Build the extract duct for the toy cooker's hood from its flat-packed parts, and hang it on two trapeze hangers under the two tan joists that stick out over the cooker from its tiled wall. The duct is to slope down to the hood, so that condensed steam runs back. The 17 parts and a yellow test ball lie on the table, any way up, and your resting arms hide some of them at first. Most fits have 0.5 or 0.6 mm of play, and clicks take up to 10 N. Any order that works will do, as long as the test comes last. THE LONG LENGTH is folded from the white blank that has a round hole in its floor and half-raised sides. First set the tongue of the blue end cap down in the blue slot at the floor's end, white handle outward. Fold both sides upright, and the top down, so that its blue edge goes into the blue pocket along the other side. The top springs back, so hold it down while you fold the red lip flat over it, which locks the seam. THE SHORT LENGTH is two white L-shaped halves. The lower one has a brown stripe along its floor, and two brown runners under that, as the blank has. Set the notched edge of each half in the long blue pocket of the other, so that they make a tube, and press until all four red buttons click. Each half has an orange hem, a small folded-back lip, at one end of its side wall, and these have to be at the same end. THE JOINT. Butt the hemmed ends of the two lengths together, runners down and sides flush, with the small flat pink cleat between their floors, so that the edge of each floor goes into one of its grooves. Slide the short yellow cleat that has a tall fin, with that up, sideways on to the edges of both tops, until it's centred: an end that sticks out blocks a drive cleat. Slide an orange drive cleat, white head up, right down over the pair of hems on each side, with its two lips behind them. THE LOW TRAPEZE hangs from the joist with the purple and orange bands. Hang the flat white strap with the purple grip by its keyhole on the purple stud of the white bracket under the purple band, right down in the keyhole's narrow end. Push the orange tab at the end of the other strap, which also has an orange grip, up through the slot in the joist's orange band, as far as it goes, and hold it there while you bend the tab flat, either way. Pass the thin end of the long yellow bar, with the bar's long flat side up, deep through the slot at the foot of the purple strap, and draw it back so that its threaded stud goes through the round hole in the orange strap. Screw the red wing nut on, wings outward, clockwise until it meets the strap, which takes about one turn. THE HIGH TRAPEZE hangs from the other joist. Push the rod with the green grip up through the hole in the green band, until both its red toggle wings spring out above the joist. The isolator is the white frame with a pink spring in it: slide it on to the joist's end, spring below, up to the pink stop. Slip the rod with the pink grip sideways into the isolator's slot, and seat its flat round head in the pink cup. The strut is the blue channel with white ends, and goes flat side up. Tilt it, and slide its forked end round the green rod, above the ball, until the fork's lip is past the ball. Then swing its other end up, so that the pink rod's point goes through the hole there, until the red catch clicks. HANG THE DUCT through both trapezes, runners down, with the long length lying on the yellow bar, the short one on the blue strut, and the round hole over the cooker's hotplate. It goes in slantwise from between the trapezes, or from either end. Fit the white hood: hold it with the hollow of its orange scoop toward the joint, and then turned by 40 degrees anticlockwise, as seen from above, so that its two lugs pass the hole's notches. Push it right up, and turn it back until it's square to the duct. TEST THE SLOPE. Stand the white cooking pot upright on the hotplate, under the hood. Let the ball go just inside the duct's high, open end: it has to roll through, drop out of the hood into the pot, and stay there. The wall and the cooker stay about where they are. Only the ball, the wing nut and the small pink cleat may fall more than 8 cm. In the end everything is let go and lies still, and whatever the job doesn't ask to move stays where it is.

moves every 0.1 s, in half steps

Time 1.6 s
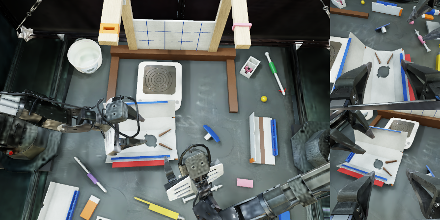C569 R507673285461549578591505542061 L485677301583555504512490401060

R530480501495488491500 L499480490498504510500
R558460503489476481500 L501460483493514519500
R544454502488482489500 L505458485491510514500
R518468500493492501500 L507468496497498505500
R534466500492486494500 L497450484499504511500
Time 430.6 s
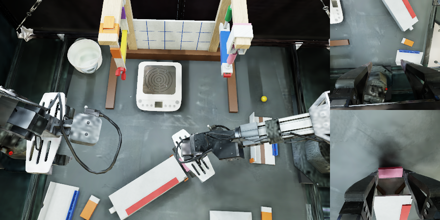C569 R516703281498600500553501415046 L447639283515599499494500400059

R510522499
R511522498499496496490
R511522498499498496490
R513522499499498493490
R513518499500498494490
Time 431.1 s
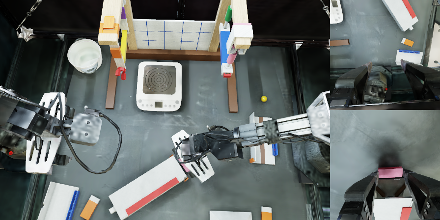C569 R516705281498600500554501416046 L447639283515599499494500400059

R510512499
R507506499
R503502500
R504504499
R504502499
R502502499
R500498500
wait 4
R500500500500500500514
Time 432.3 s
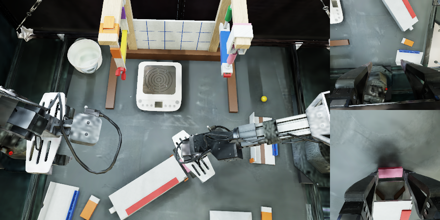C569 R517705281499600500554500416048 L447639283515599499494500400059

R500500500500500500514
R497500500500500500510
hold
R496498501
R497498500
R496498501
R497498500
R497498500
R497498500
R497498500
R497498500
R497498500
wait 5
R500472500
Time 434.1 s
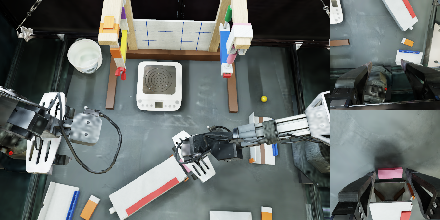C569 R517706281500600500554500416059 L447639283515599499494500400059

R500444500
R507428502500496503500
R511424504500494506500
R538446507500480503490
R563466511501466502490
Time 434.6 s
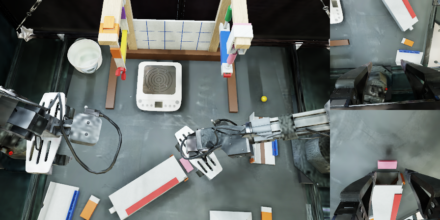C569 R520694282499600500561500421053 L447639283515599499494500400059

R583482513502460499485
R588490513500460500490
R565496510500474500495
R565496510500476500490
R576498508500468497491
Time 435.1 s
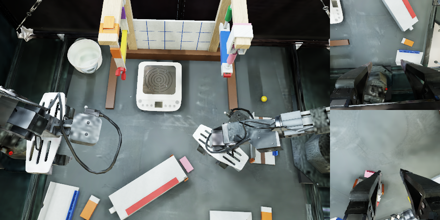C569 R535692284499600499580501440035 L447639283515599499494500400059

R559496507502476499495
R565500510502474499491
R576500511502466499491
R562500510500474497495
R565502510500474497500
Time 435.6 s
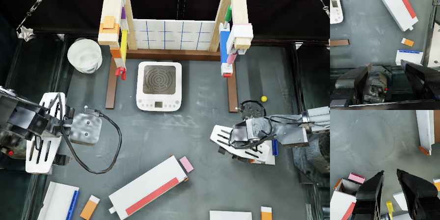C569 R547690286499600500591501458024 L447639283515599499494500400059

R574502509500468497500
R559504507502476499500
R553504507500480497500
R553504507500478497500
R555504508500480497500
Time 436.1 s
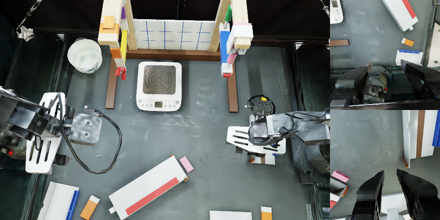C569 R559689287498600499598502478024 L447639283515599499494500400059

R549506505500484497500
R542506503502486496500
R537508503500488494500
R532508504502490496500
R531510505502490496500
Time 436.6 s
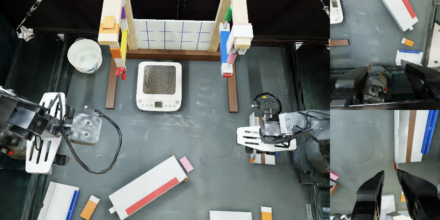C569 R565689288498600500599502488024 L447639283515599499494500400059

R530510503502490496500
R528508505499490496500
R528508505500492494500
R524510503500496494500
R517510501
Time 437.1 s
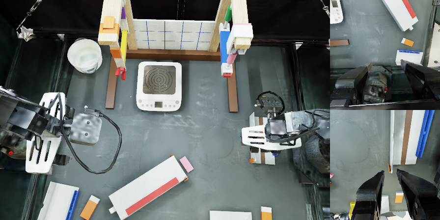C569 R568689289498600500600502493024 L447639283515599499494500400059

R514510501
R513510499
R511508501
R511510501
R508508501
R506506500
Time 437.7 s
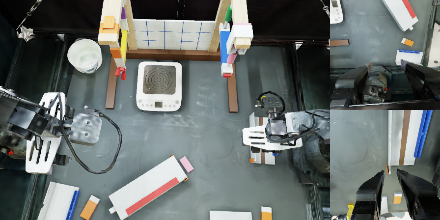C569 R569689289499600500600501493024 L447639283515599499494500400059

R504504499
hold
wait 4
R502514499498500501500
R502528499
R502534499497500503500
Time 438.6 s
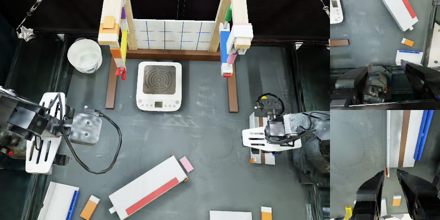C569 R570693288500600500600500494024 L447639283515599499494500400059

R502530499
R502524499
R500516500
R497512500
R499514498
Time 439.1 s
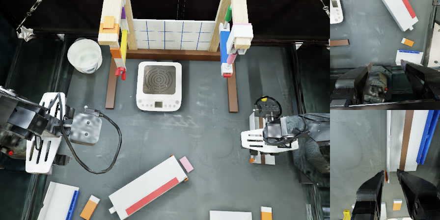C569 R570697288500600499600500494024 L447639283515599499494500400059

R500516500
R500518500
R499514498
R500508500
hold
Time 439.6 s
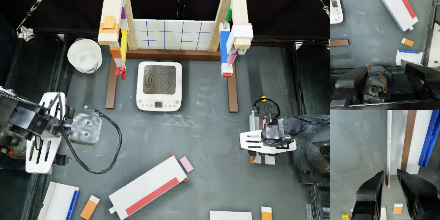C569 R570700288500600499600500494024 L447639283515599499494500400059

hold
hold
R500500500498502501484
R500502500498502501484
R500500500498502501493
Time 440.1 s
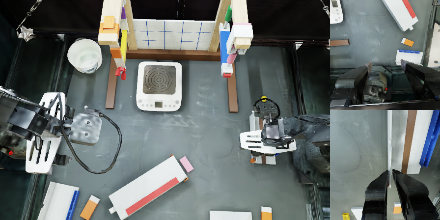C569 R570700288499600498600501493006 L447639283515599499494500400059

hold
hold
hold
R500500500500500500494
R498500501500500500494
hold
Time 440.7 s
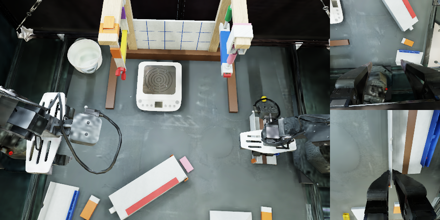C569 R570700288499600498600501493003 L447639283515599499494500400059

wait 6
R497476500
R494452500
R469450503501514502498
R447464509500528503498
R428482512503536503498
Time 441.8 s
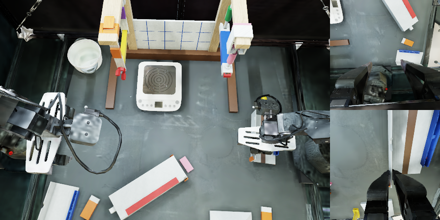C569 R566694289500600498598500482003 L447639283515599499495500400059

R421492513501540502498
R417498514501540502498
R414498514501542502498
R414498517501542502498
R414496514501542502498
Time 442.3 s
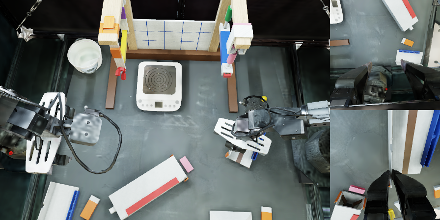C569 R549695292500600498587499451003 L447639283515599499495500400059

R417498514501542502498
R414496514501542502498
R420496514501538502498
R431494512501532502498
R443494510501528502498
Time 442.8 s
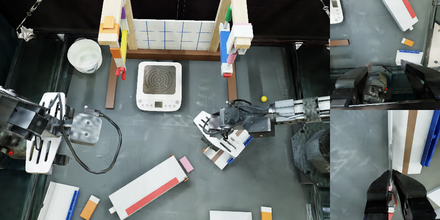C569 R534696294501600499569499428003 L447639283515599499495500400059

R461492507503516503498
R466490506503514503498
R468490506501514502498
R467490505501514502498
R471490504501512502498
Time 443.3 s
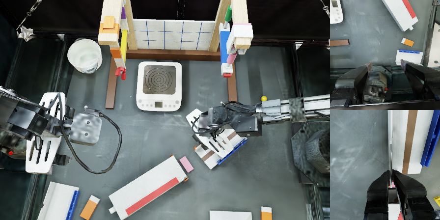C569 R528697295501600499560499420003 L447639283515599499495500400059

R474490504503510503498
R474488504501510504498
R474488504501510504498
R479490503500510503498
R481488503500506503498
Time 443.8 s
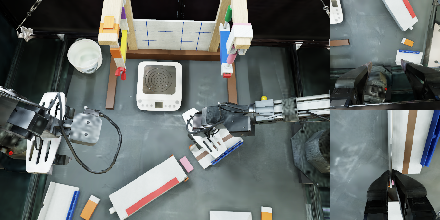C569 R524697296501600500555499417003 L447639283515599499495500400059

R487488501
R489488502
R490486501
R490486501
R492488499
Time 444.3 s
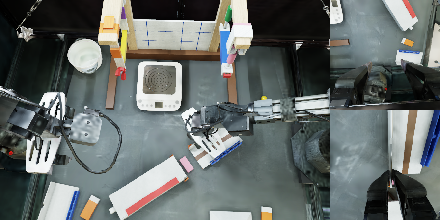C569 R524697296501600500555499416003 L447639283515599499495500400059

R493488501
R494490500
R496492498
R499494498
R499494498
R497494500
R499494498
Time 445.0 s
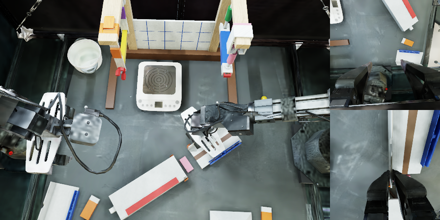C569 R523696296500600500554500416003 L447639283515599499495500400059

hold
hold
hold
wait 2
R500506500503502500498
R500512500
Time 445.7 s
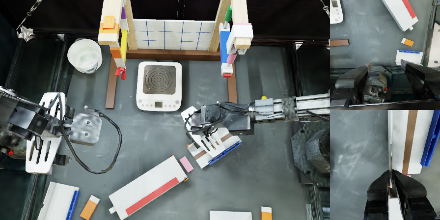C569 R523696296500600500553500415003 L447639283515599499495500400059

R499518498
R502522499503500497498
R506526498
R507532496503500495498
R507536499503498495498
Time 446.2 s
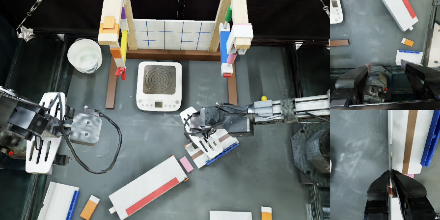C569 R521696296497600502552503415003 L447639283515599499495500400059

R513538499502498493498
R514532498499498493498
R516528500499498493498
R514522498499500493498
R514524498499498493498
R514524498499498493498
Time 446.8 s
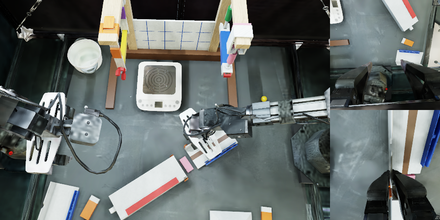C569 R521698296498600502552503415003 L447639283515599499495500400059

R514522498500498494498
R511518498
R506510500
R506508498
R506508500
R503504500
R498496501501500502498
hold
hold
hold
hold
R497496500
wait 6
R500498500500500500514
